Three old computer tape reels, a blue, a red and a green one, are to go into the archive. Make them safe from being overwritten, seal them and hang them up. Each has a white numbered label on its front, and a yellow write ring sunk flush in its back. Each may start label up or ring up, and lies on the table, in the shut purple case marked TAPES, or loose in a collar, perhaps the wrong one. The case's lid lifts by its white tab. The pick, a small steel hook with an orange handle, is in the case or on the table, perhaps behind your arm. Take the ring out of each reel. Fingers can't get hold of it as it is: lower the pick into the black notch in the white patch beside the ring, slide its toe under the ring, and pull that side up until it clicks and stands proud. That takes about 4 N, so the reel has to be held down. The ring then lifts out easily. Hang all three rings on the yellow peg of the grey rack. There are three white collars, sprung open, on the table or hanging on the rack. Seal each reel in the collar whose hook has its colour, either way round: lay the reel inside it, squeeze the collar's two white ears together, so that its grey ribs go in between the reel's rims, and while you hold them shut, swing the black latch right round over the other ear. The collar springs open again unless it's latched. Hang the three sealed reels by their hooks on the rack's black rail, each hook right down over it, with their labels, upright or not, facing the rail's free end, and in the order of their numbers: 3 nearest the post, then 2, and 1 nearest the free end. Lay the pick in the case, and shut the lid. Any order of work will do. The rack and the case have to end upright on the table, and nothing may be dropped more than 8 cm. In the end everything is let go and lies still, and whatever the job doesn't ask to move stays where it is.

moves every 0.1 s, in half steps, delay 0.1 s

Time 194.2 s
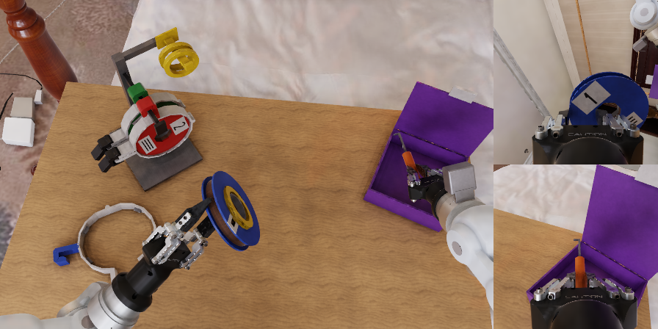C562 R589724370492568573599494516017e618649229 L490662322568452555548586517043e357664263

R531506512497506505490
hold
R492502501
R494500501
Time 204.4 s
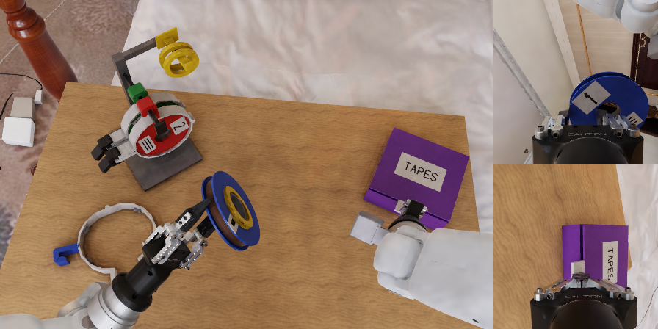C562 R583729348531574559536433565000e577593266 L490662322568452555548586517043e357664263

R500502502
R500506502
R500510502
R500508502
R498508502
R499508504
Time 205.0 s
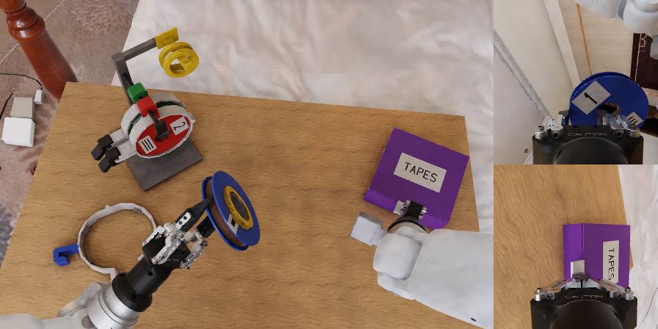C562 R584731348531574559536433565000e577594266 L490662322568452555548586517043e357664263

R498506502
R500500500
R500500500
hold
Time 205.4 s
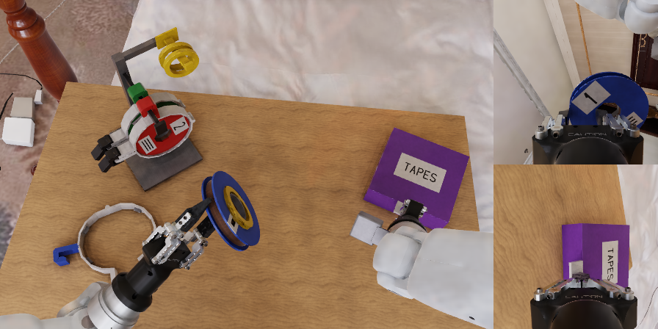C562 R584731349532574559536433565000e577594267 L490662322568452555548586517043e357664263

hold
hold
R494480491
R486458482
R480434471
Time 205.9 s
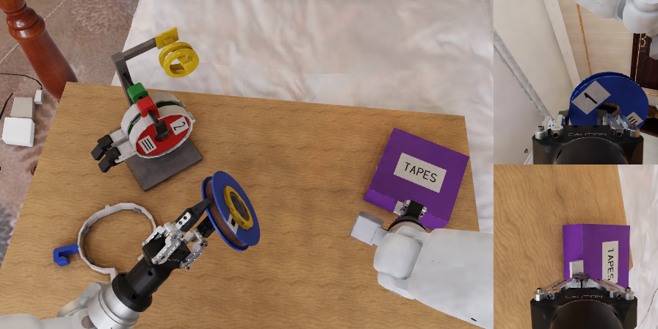C562 R583729348531575559536433565000e577592265 L490662322568452555548586517043e357664263

R476424460
R465424456500498522514
R456426460500498545507
R451426469498496555508
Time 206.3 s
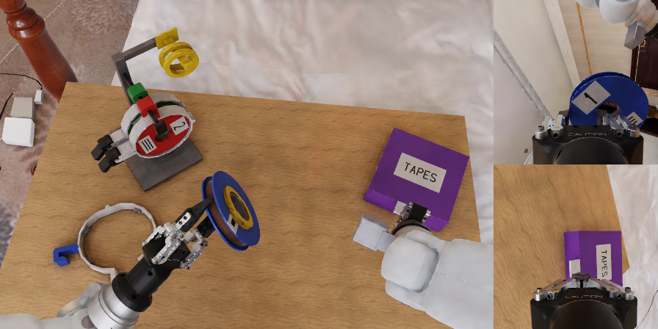C562 R576716340522578558543439566005e580581251 L490662322568452555548586517043e357664263

R438432475497492560500
R435434480493490560505
R434436484491488559500
R433436490488486557506
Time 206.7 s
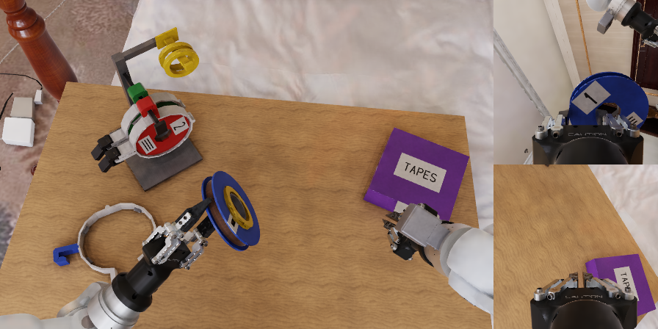C562 R562704332481583553559467573010e593579229 L490662322568452555548586517043e357664263

R433438488486486556500
R431438493486484554506e545550489
R425442490482482554500e543558510
R420442489480482555506
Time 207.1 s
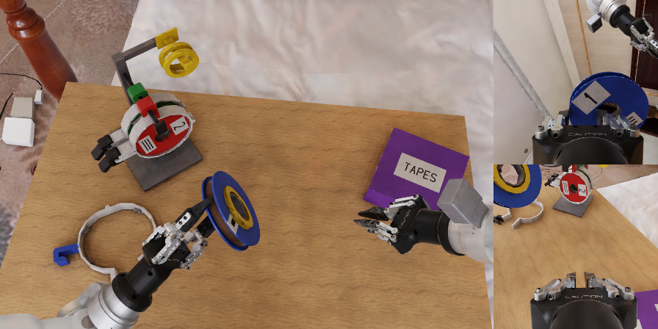C562 R546691328443573537556501583016e602587225 L490662322568452555548586517043e357664263

R418442487477482553500
R418444485476484547506
R416446485476484543500
R413446482475484539500e500538553
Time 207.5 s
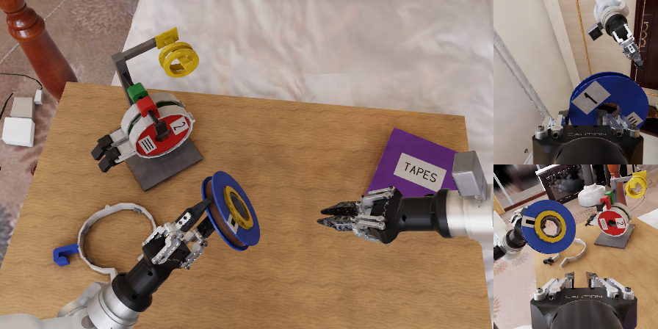C562 R528679323415550517538535586022e605595233 L490662322568452555548586517043e357664263

R413448482472484536500e499538549
R413442480472486534500
R412442478473486530500
R448468485485492515500
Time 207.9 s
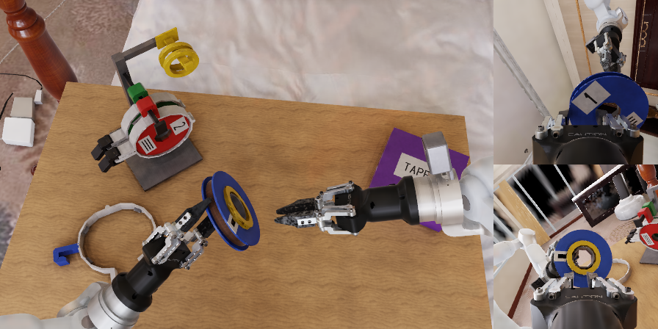C562 R510667319404527499516559579024e604601242 L490662322568452555548586517043e357664263

R485494497e503512507
Re508512499
hold
hold
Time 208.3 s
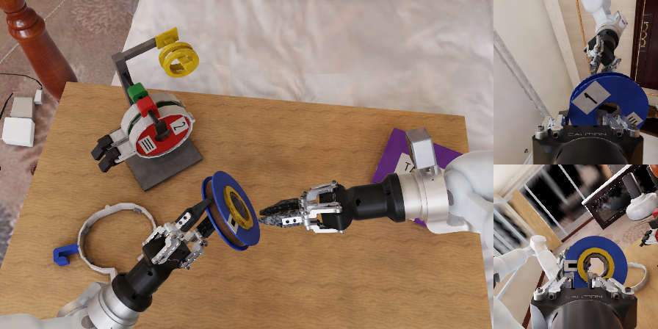C562 R505664318403523496512563577024e603603245 L490662322568452555548586517043e357664263

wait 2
R486502503498502502500
R474502503
R473502499498502502500
R477500498
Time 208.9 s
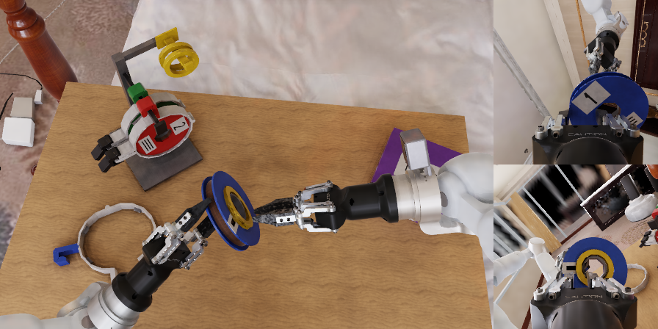C562 R503665319403522498513564576024e603603246 L490662322568452555548586517043e357664263

R481502497
R481502497498500502500e503512504
R485502499e505512503
R487502498
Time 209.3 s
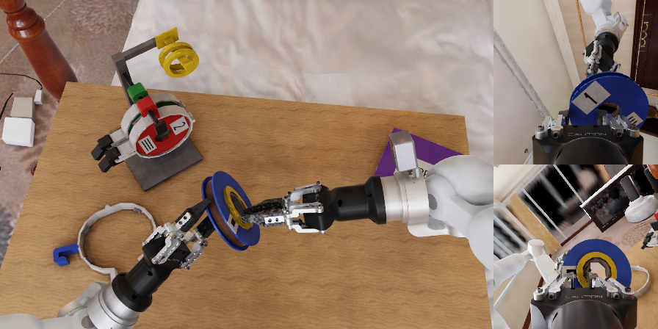C562 R499665319402521498512564576024e603604247 L490662322568452555548586517043e357664263

R485502499
R485502499
R491500498500500500477
R496500499500500500477
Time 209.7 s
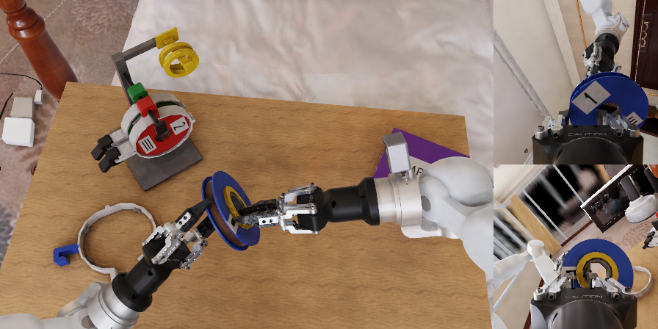C562 R497666319402521498513564575020e603604247 L490662322568452555548586517043e357664263

R498498498500500500485
R500498498500500500490
R500498498500500500490
R500498498500500500490
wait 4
R513494504
R524486508
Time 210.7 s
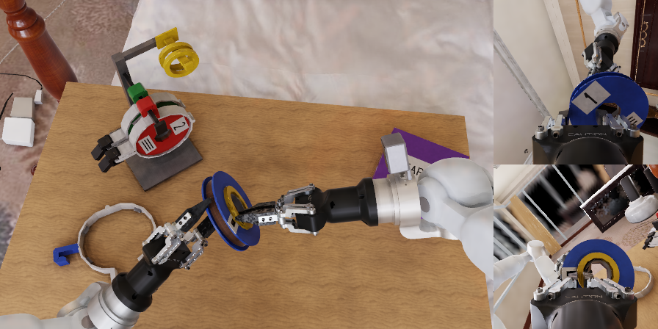C562 R497665318402521498513565575011e603604247 L491662321569452554548586517043e357664263

R548470519510500500490
R567460530520502500490
R552460539545508500490e531518458 L495540487510516510490
R527466538561510499490e536528454 L490580471518534519490
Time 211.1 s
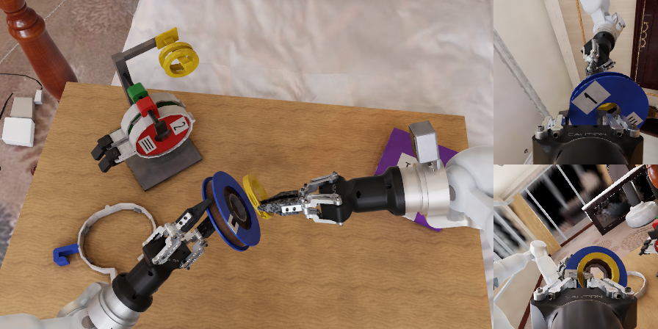C562 R506660322402522501513556582011e605604243 L491662320570451551548586517043e357664263

R505472536565506498490 L496596470522540532490
R496486542564506496491 L513580463526542540490
R489498551564508494491 L515566462530540541490
R484506556563510490491e507526507 L512564465531540543490
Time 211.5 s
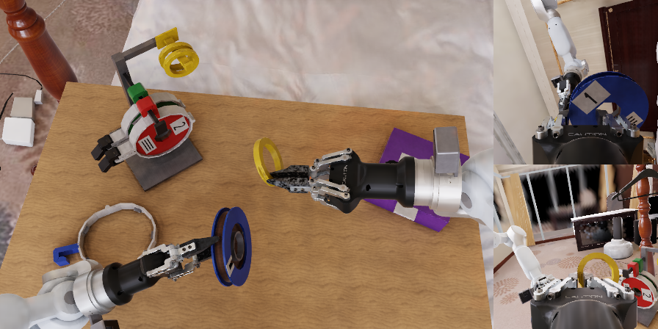C562 R508655329403521515518517597011e609608237 L492677312589461523535592519043e355660261

R477516561561510488491e502526520 L503568473531536547490
R472518566561508488491 L494566479533532547490
R465530572560508483491 L483568487536528548490
R464534576559510481491 L477566494538526548490
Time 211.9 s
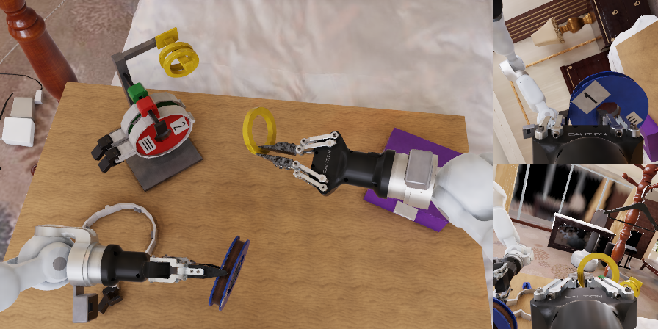C562 R504659344408519533525464590011e609612242 L492694303599497487508593537043e355655264

R462542580559512479491e484542554 L465564507538524550490
R460550581557512477491e484558556 L458564514536520550490
R457548585555512477491 L448558526538516552490
R455550586554510472491 L439558530538516552490
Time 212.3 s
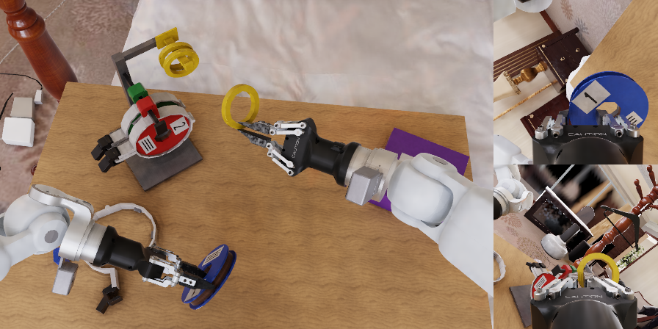C562 R496667361415516549522425562011e604618254 L484709304589538475483578561043e355649265

R457556585553512468491 L430548540540512551490
R460558587553512468491e450552569 L421546545540510551490
R461564583551512466491e445558565 L413540547538508550490
R465562586550514464491 L404542551536506552490
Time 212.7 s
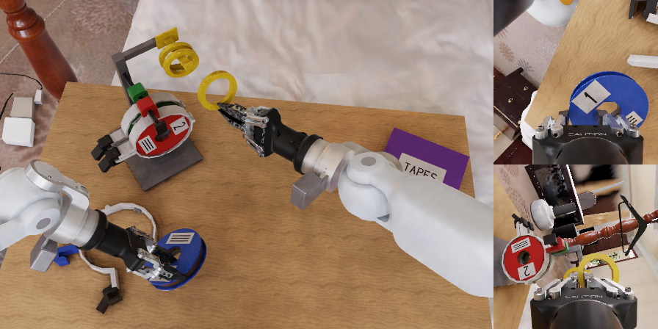C562 R488679378423514562503403525011e593624268 L468719314566574486465546581043e355640266

R464560580547512460491 L399536550534502549490e515404503
R468564577547512459491 L397532548531500545490
R484542546526508477491 L398542542526500538490
R494518513505502495491e489522508 L401550537520500531490
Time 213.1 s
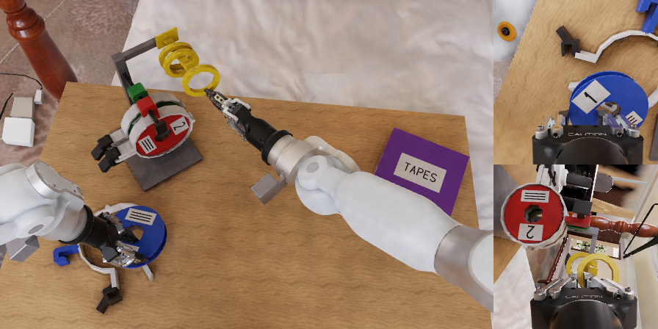C562 R481690393432511573478403493011e580631279 L448727325537593506456512589043e357623266

R505500505e506512497 L440534517511498516490e501486494
R503500504 L482510501e504484499
hold
hold
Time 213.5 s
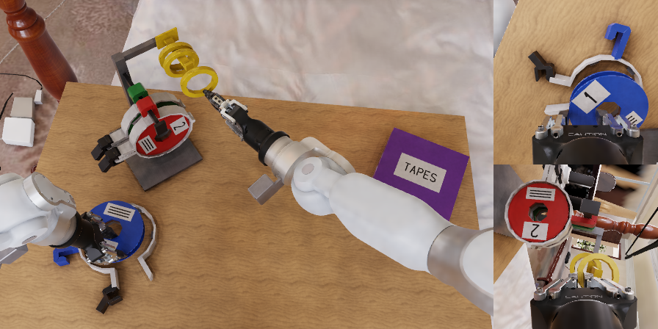C562 R481692394433510573476403492011e579633280 L438732328528595513455501589043e357621265

hold
hold
hold
hold
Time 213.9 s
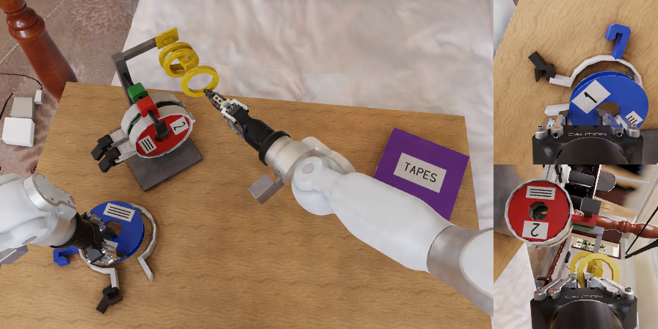C562 R481692394433510574477403492011e578634281 L438732328528595513455501589043e357621265

R487500517503500493491 L500518502
R476502535506500487491 L502536502
R473500542506500489491 L500542498e521482526
R483498540503500493491 L498532498e525472526
R491502528 L492520501
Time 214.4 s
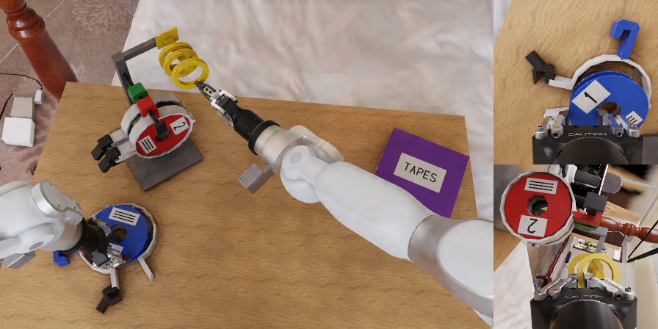C562 R476692400433512573471405490011e573634283 L440738328529595513455501589043e360619268

R492506522e491526506 L492518501
R492510520e493530503 L496518503e520478519
R493508516 L498518500e526470521
R494504513 L492514501
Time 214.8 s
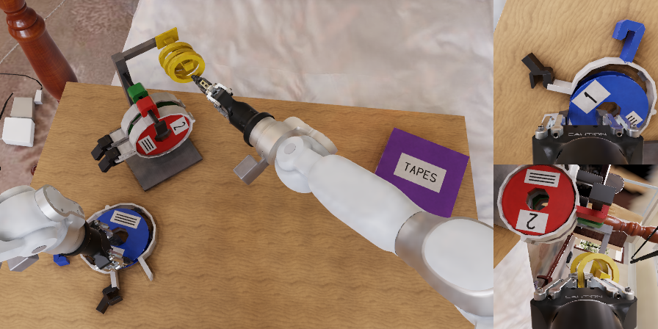C562 R474693404433513573470405490011e570638285 L440741328529595513455501589043e363616272

R497508507 L494508501
R498514502 L496504501e516480509
R500516500 Le521472512
R500516502e506524497 L494502501
